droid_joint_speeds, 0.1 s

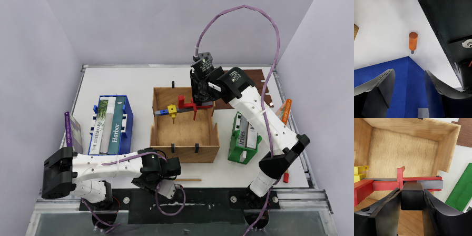R joints 42 98 117 -71 19 24, 317 -79 304, 65 14 -75, 20 -98 -1, 26. L joints -77 80 54 -70 -8 40, 82 151 86, 11 13 -99, -89 46 -4, 45. Camera -162 15 944, 51 -1 -86, -1 -100 0

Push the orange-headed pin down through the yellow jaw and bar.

[0.00, 0.00, 0.00, 0.00, 0.00, 0.00, 1.00, -0.03, 0.13, -0.05, 0.08, -0.07, 0.00, 0.49]
